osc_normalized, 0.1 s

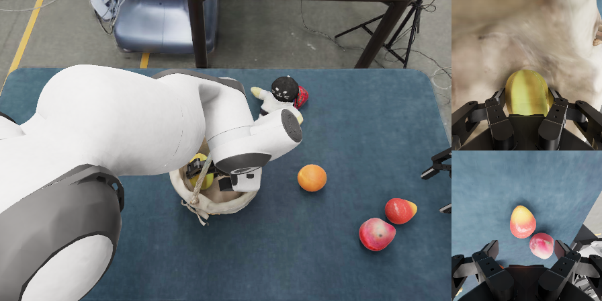R 344 -510 127, -26 42 -87, -96 -11 24, 85. L 401 53 69, -2 58 -81, -20 80 57, 61. Camera 120 -20 859, 41 1 -91, 2 -100 -1

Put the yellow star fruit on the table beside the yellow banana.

[0.000, 0.000, 0.000, 0.000, 0.000, 0.000, -0.99, -0.006, -0.014, 0.009, -0.004, -0.056, 0.086, 0.51]
